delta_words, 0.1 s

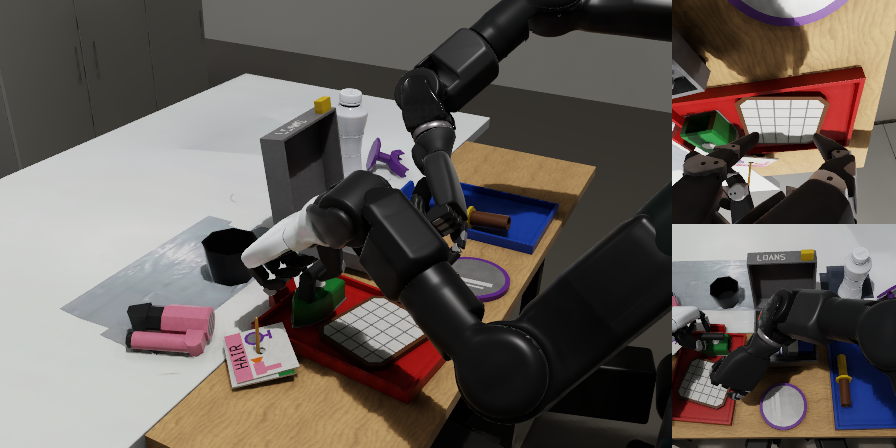R 117 503 819, -40 82 -40, 70 -1 -71, 45, tips 22 63 204, 17 127 203, 3 68 134, -20 76 137, -43 84 138. L -28 517 815, 26 87 43, -86 0 51, 15, tips 7 92 183, 9 131 180, 20 97 133, 42 104 129, 65 111 125. Camera 578, 0 48 88, 100 -1 0

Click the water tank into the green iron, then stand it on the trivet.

R left 3 up 2 away 14 tipnear 2 cw 9 tipright 5 open 5t500501500i500499500 L up 17 tipaway 0 close 11
